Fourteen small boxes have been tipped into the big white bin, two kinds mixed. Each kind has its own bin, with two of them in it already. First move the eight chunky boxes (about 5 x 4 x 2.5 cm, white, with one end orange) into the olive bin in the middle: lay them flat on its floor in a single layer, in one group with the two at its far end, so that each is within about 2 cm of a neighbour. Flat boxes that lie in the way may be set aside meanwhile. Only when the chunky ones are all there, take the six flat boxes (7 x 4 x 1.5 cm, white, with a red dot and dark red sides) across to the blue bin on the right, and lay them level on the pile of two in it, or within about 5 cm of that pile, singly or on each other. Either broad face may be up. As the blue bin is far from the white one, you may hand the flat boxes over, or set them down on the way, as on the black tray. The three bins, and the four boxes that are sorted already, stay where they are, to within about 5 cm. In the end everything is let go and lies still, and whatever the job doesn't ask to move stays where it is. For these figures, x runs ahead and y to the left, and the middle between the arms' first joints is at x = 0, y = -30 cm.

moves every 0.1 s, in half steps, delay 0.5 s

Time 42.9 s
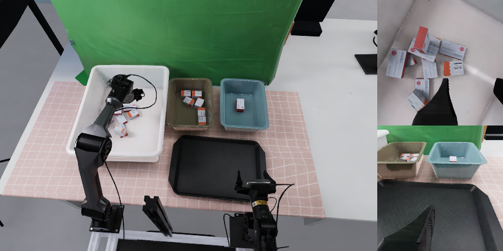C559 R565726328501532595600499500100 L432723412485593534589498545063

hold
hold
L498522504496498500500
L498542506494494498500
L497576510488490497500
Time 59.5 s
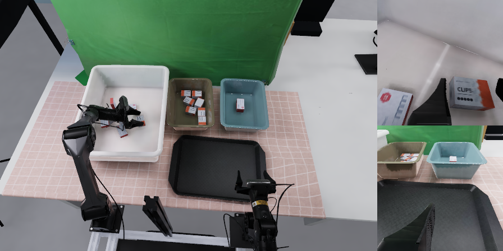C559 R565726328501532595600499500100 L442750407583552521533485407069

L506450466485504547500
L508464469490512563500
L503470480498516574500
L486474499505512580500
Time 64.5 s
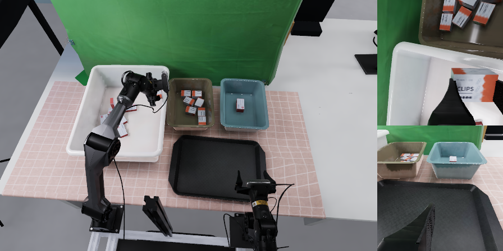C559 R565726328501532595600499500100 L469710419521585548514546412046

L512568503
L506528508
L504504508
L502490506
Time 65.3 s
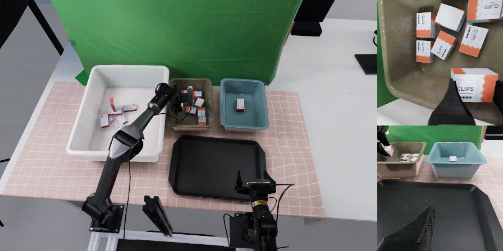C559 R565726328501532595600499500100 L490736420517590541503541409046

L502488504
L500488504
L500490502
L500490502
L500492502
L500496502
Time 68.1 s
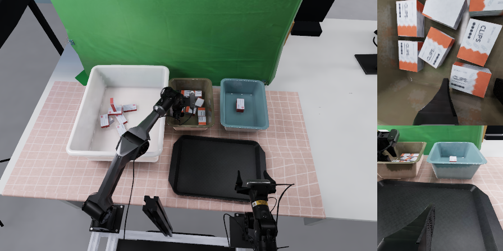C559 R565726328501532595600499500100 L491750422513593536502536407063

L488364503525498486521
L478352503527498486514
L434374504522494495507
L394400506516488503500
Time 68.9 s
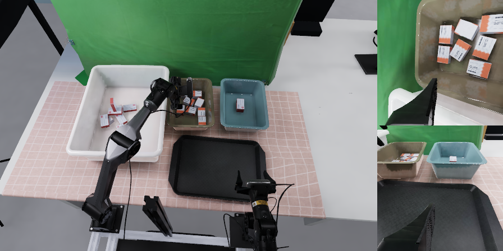C559 R565726328501532595600499500100 L490718422522582552507552415092

L328540470475482523500
L329542460473482524500
L333544446473482522500
L336544436471482520500
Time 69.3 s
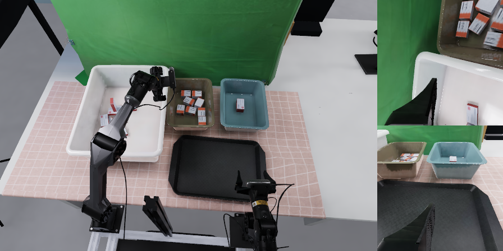C559 R565726328501532595600499500100 L468705424514580558513557419092

L343548423471482518500
L349550413469482516500
L364554408469484514500
L380554407469486510500
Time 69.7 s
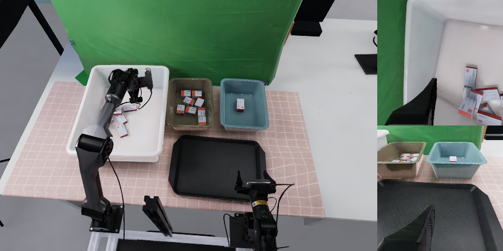C559 R565726328501532595600499500100 L436709419496587550517550415092

L420560433472492506500
L454564461474496502500
L479550479482498501500
L493538484486500501500
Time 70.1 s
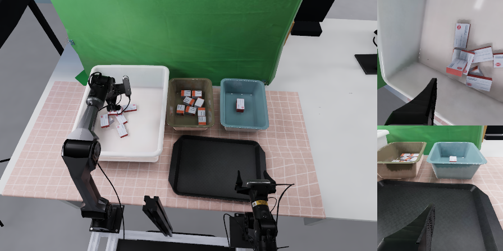C559 R565726328501532595600499500100 L414714409485591539522541411092

L497532486488500501500
L497528488488500501500
L497526488490500499500
L497526488490500499500
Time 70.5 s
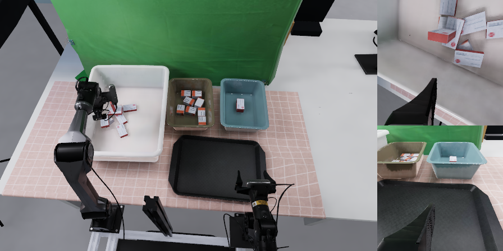C559 R565726328501532595600499500100 L400720401480594528526533409092

L497522488490500499500
L500516492492500500500
L500508494
L500502496
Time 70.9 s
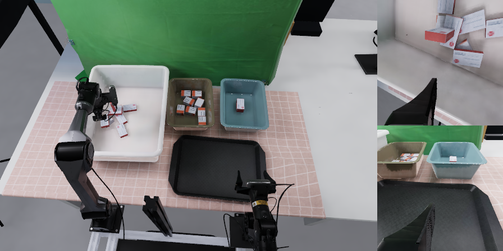C559 R565726328501532595600499500100 L400721400480594527526532409092

hold
hold
hold
L496518504498500498500
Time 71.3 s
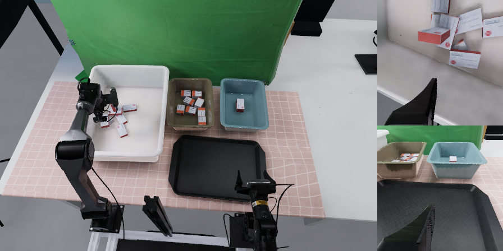C559 R565726328501532595600499500100 L400724399480595523525528407092

L494534506494500498500
L489566511488500499500
L485586513486500497500
L485590517490500497500
L487584519
L491570519
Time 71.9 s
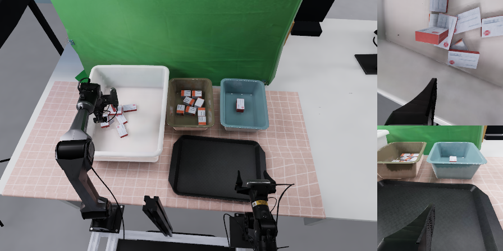C559 R565726328501532595600499500100 L400725399480596522526527407092

L493558518
L495542516
L497530514
L497516512502500500460
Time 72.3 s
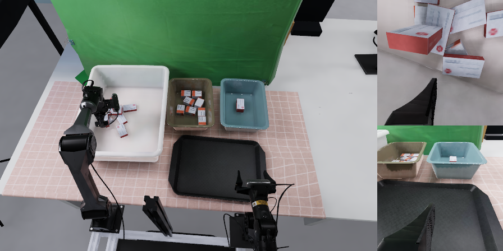C559 R565726328501532595600499500100 L397739400481597513526518405092

L497508510502500500460
L498502508504500500473
L499498510504500500485
L498484508504500500485
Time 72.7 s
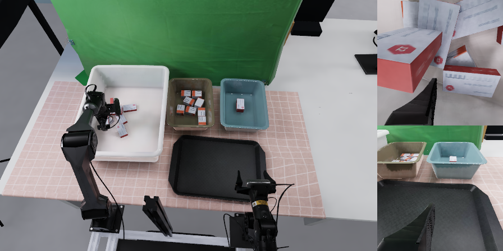C559 R565726328501532595600499500100 L396748401482597512525517405092

L500468506504498500485
L502438506506500500490
L502410506508500502490
L515376511518500501490
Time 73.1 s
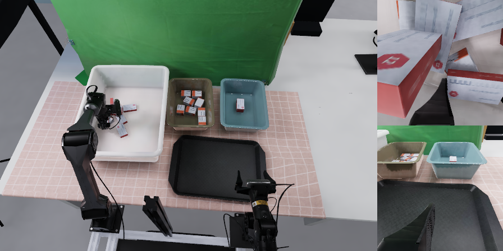C559 R565726328501532595600499500100 L396750401482598512525516405067

L527356514528500500490
L572366524534502496490
L616384533536502492490
L650412535531502486490
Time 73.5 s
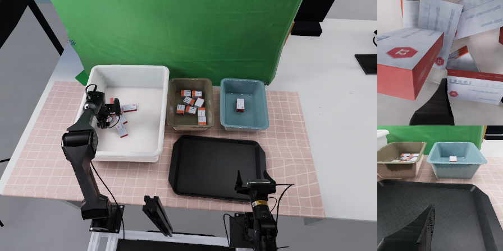C559 R565726328501532595600499500100 L396745402481597512526517405066

L664426530529502482490
L667436520525502479490
L667440510523502477490
L668442500521504475490
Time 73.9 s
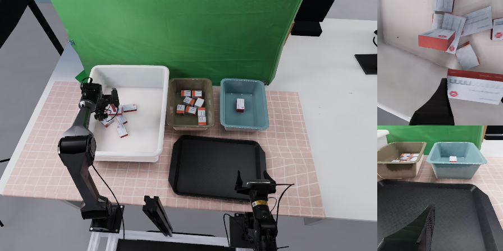C559 R565726328501532595600499500100 L401728404481595524525528407066

L670444492518504473490
L671448482516504471490
L671452474514502469490
L670462462508504469490
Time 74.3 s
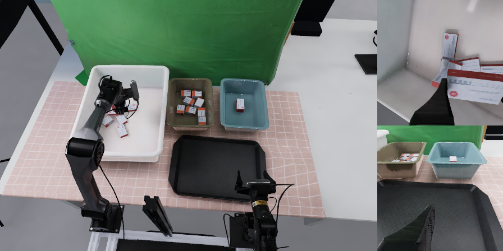C559 R565726328501532595600499500100 L431718408490592537525539411066

L670468456506504470490
L665482446500504472490
L663492438496504474490
L656506429493504476490
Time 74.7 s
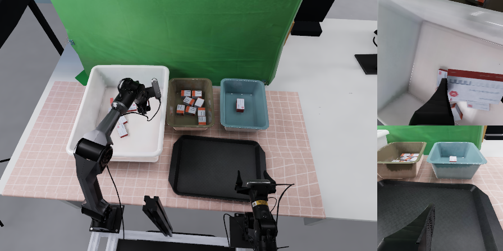C559 R565726328501532595600499500100 L458713405502590543527541413066

L652516419489502481490
L641534412483502485490
L633548408479502489490
L621558403478502493490
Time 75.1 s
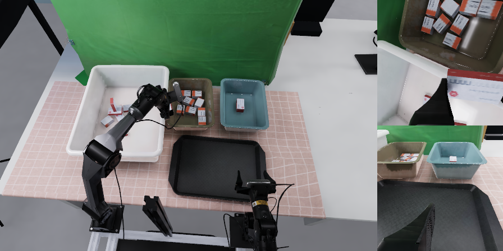C559 R565726328501532595600499500100 L481711398514589544530538412066

L614566399478502497490
L600564400480502499490
L588558403482500499490
L558550436488500503490
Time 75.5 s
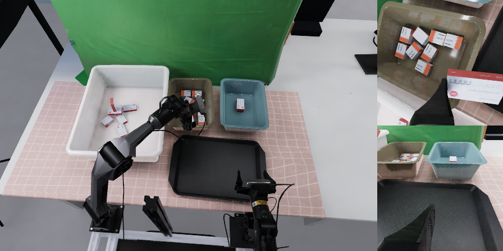C559 R565726328501532595600499500100 L505717385521591536530530409066

L536544466492500504490
L517522489
L510502497
L508488502
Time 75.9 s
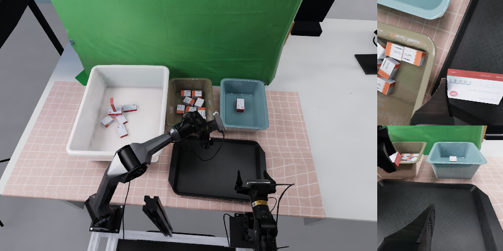C559 R565726328501532595600499500100 L522730368520595524527518406066

L508484504
L506484504
L504488502
L502492500
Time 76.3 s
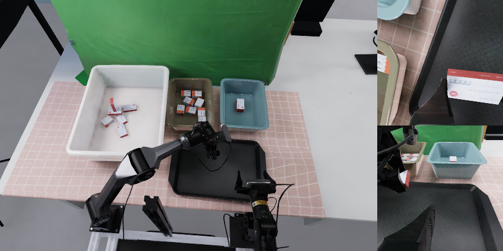C559 R565726328501532595600499500100 L527739362516597519526515404066

L502494500
L502496500
L502496500
hold
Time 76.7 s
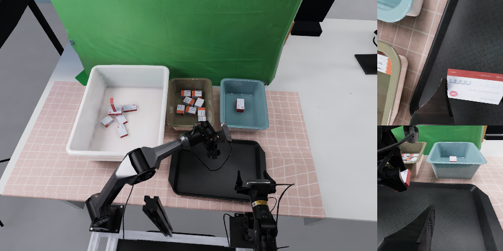C559 R565726328501532595600499500100 L528738362517596520526515405066

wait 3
L500516500492500498490
L498532502484500499490
L502556502484502499490
L502578504486502501490
L506582504492502500490
L506578502
L506562500
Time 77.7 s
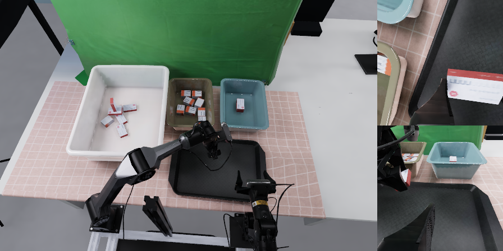C559 R565726328501532595600499500100 L528738362519597518527512405066

L504550500
L502536500500502502520
L502528498500502502520
L500522496500502502513
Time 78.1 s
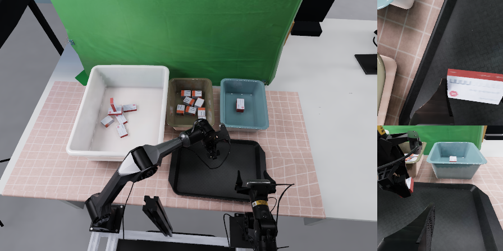C559 R565726328501532595600499500100 L528747363520597512529506404066

L498522496
L496508496
L494490494
L488460501
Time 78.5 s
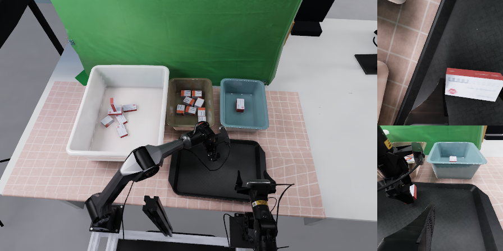C559 R565726328501532595600499500100 L529752363520597511529505404078

L482434507502502500500
L466406534508496494486
L449396557511494489486
L427394580515488489483
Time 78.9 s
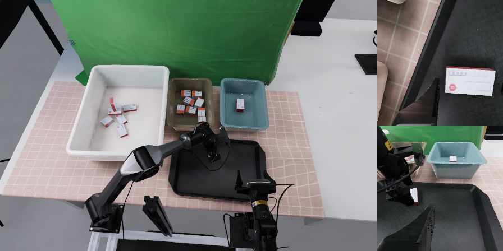C559 R565726328501532595600499500100 L529752363520597511529505404085

L409400587516486491490
L393418586514486495495
L381430587514484497500
L371444584514484501500
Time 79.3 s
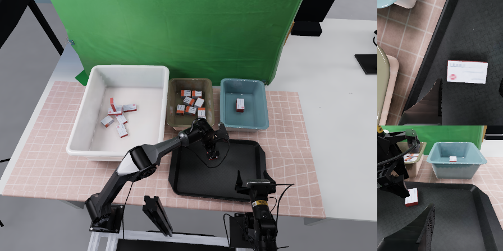C559 R565726328501532595600499500100 L526740367523596514530507405072

L367452582512482501500
L362460578512482503500
L358464574512482505500
L352470567512482507500
